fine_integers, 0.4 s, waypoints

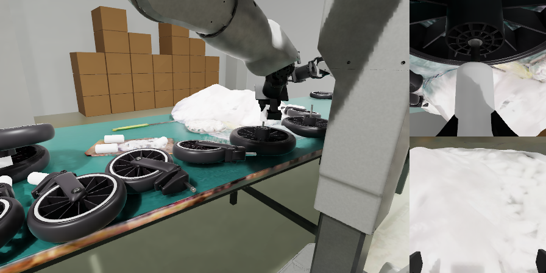R 449 -254 217, 94 0 -33, 0 -100 1, 89. L 305 53 138, 50 -44 -74, 67 74 1, 21. Camera -177 736 294, 73 -61 -31, -64 -77 1
44936,-25390,21668,25551,38,18190,8924,30501,5294,13842,8846,22666,-3230,2143

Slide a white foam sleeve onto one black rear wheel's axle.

44938,-25405,21672,25547,55,18188,8904,30497,5233,11203,8851,22700,-3238,1499
